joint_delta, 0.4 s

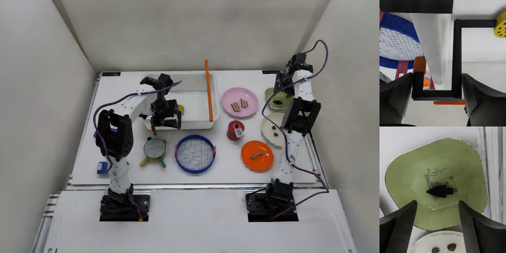R joints -16 148 141 -59 -1 -2, 541 -459 67, 40 -10 -91, -24 -97 0, 60. L joints -23 111 95 -69 10 -114, 345 91 127, 0 -20 -98, 100 2 0, 70. Camera -201 36 959, 52 0 -85, -1 -100 0

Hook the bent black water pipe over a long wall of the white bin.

R500500500500500500501 L503510494509498500459
